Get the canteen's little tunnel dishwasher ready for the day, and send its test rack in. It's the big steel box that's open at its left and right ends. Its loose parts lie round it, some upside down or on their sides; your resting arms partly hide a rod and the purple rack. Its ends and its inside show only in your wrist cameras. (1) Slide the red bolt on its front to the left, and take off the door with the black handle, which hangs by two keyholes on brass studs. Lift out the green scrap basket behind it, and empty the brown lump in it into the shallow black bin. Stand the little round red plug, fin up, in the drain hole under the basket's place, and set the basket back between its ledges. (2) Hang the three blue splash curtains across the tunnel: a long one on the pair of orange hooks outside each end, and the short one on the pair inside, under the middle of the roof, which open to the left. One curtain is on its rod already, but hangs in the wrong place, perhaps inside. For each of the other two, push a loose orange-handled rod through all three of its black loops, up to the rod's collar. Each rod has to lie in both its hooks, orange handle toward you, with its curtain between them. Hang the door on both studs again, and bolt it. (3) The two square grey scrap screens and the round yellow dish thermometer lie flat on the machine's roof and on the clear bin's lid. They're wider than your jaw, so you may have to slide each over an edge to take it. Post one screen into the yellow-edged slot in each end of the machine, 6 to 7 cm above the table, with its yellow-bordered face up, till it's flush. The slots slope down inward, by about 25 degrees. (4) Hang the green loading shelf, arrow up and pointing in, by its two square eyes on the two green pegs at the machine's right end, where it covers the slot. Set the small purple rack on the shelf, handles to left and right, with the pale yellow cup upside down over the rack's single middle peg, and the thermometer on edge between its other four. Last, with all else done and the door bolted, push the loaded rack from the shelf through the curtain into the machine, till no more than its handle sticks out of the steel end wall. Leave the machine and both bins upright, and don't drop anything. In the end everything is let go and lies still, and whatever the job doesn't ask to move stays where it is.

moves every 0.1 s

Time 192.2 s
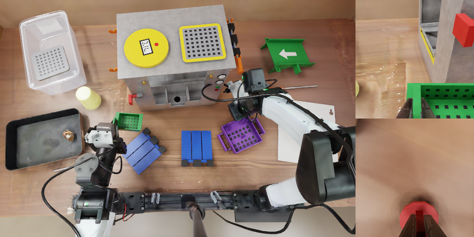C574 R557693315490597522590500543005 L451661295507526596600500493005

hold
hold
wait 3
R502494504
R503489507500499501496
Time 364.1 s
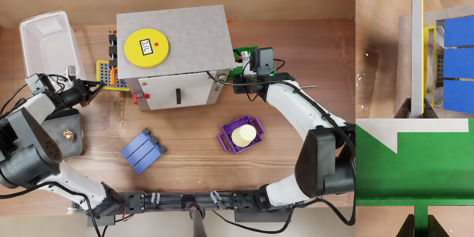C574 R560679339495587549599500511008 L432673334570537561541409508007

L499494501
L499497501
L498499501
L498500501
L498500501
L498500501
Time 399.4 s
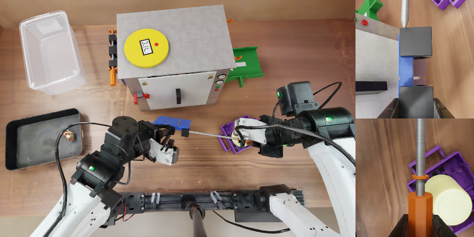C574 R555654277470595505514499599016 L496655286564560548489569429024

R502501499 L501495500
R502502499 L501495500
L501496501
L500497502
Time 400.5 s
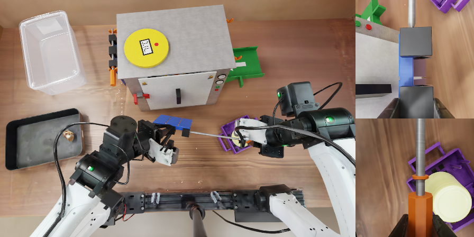C574 R556655277471596505514499599016 L496653286566558548489570430024

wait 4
L500498501
L500495502
L503496501
L505498500
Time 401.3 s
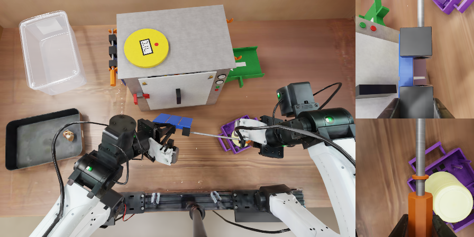C574 R556655277471596505514499599016 L496651286566558548489571431024

L506500499
L508500499
L509500499
L510499499
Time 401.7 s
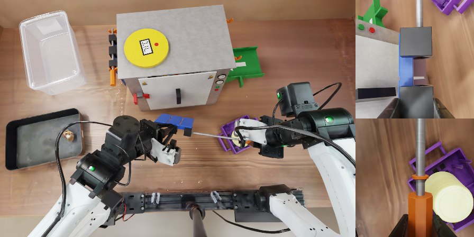C574 R556655277471596505514499599016 L498652286565558548488571431024

L510499499
R496500501 L510499499
R494500501 L510499499
R492500501 L509499499
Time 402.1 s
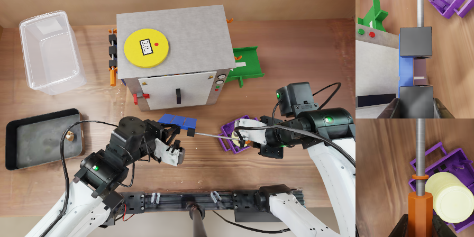C574 R556655277471596504515500599016 L500652285565558548488571431024

R490500501 L510499498
R490499502 L510499499500498500490
R491500503 L509499500
R491500504 L509499500
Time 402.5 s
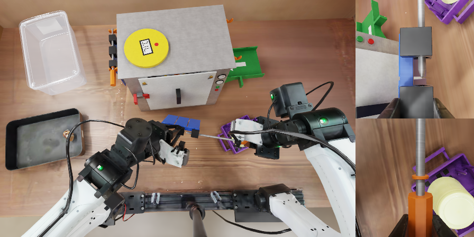C574 R553655276471596504515500599016 L503652285566559548487571431024

R490499505 L509500500
R490500504 L508501500
R489499505 L507502500
R488498505 L509500500
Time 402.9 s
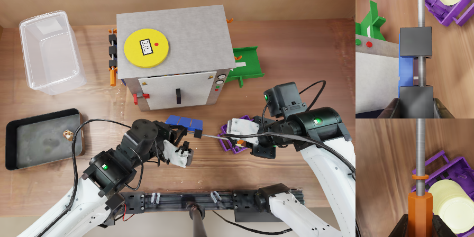C574 R551655277472596504516501599016 L506652284565559548487570430024

R488498505 L509500499
R488498505 L509499500
R488497506 L509499500
R488497506 L509499500500498500490
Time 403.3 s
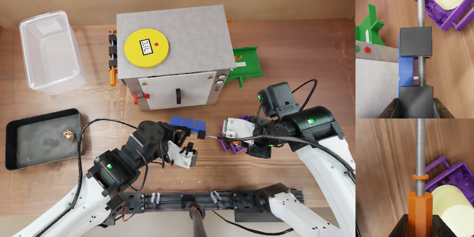C574 R548656277472596503517501599016 L508653284565560547486570430024

R488496506 L509499500
R487496506 L510498500
R488495506502498501490 L509497501
R488495507502498501490 L509496501
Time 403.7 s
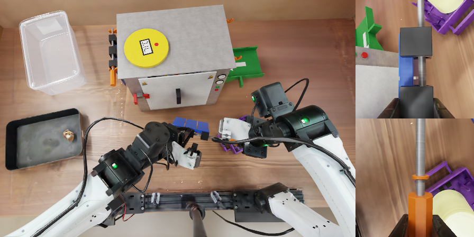C574 R546656277472596503517502599016 L510653283564561546485569429024

R487494507503498501490 L510496501
R487494508503498501490 L510496500
R486493507503497501490 L510496500501498499490
R486493508503497501490 L510496500
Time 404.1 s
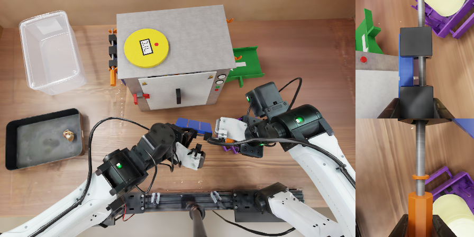C574 R544656277472596502518503598016 L513653283564561547485569429024

R487493508503497501490 L510495501
R486493508503497501490 L508495501
R486493508504497501490 L505496501
R486493507504497501490 L504496501
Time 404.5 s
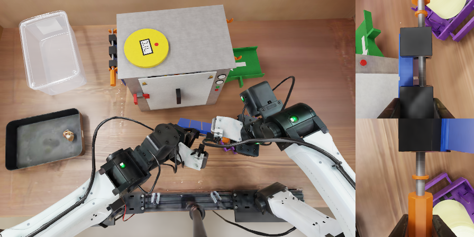C574 R541656278471596503517503598016 L514653283563562547485569429024

R489493506503497500490 L504496501
R492493506503497500490 L504496501
R493493506503497500490 L503496501
R494494506503497500490 L502496501
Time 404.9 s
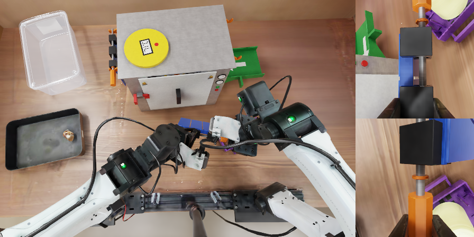C574 R540656278471596503518502598016 L515653283563561547486569429024

R494494506503497500490 L502497501
R495494505503497500490 L501497501
R496496504503497500490
R497497503
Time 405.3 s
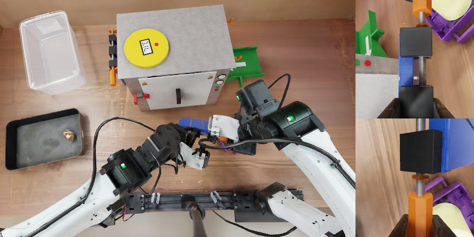C574 R539655279472596504516501599016 L515652283564560548487570430024

R497498502
R498498501
R498498501
hold
